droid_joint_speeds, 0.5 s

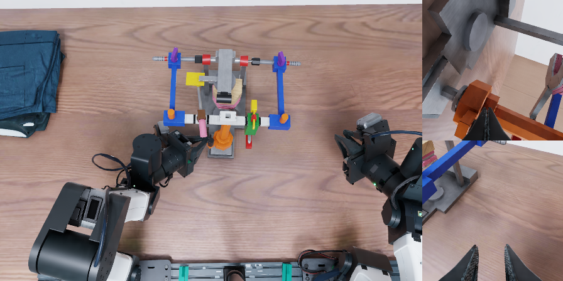R joints -15 46 31 -21 -35 -23, 275 -223 190, 79 39 -48, 44 -90 0, 20. L joints -17 94 17 52 32 -90, 313 71 80, 60 -72 -35, 41 -11 91, 0. Camera 22 55 891, 33 0 -94, -1 -100 0

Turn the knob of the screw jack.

[0.00, 0.00, 0.00, 0.00, 0.00, 0.00, 0.78, -0.68, -0.31, 0.14, -0.61, -1.29, -0.24, 1.00]
